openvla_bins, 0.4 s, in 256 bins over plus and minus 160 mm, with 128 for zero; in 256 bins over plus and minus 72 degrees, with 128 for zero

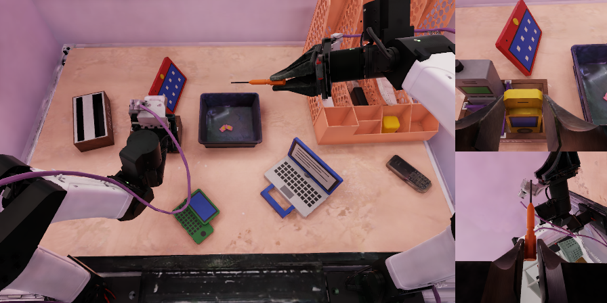R 98 -134 534, -91 1 42, 25 81 53, 13. L -166 -72 715, -3 -78 62, 100 0 5, 44. Camera 701, 0 -48 -88

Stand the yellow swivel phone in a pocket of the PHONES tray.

128 128 128 128 128 128 0 129 128 127 129 128 128 0
